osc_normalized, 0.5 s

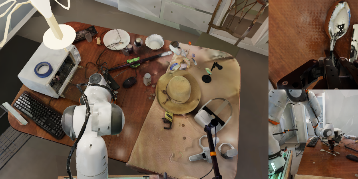R 598 41 18, 14 -1 -99, -80 -59 -10, 9. Camera 39 -172 1251, 45 1 -89, -1 -100 -1

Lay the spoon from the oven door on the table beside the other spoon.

[-0.005, -0.001, -0.001, 0.002, 0.001, -0.009, 0.46]
